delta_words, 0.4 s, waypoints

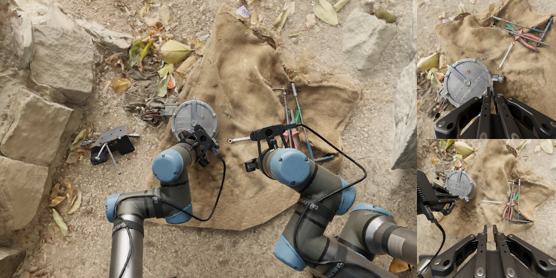R 157 1139 71, -4 99 14, 97 0 26, 17. L -24 1290 128, 28 92 28, 62 4 -78, 9. Camera 1439, 0 99 11, 100 0 0

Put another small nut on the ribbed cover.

R right 0 tipaway 0 close 1 L left 2 down 9 away 47 tipaway 0 close 8
